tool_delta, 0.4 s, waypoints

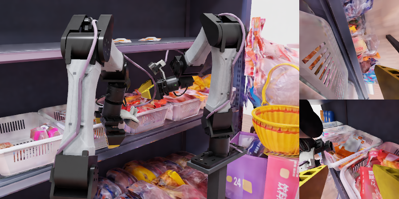R -26 242 1073, -96 23 -16, -17 2 99, 80. L -145 357 908, -24 96 14, 43 23 -87, 94. Camera 412, 0 25 97, 100 0 0

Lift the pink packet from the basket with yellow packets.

R500500500500500501501 L504499502500500500501
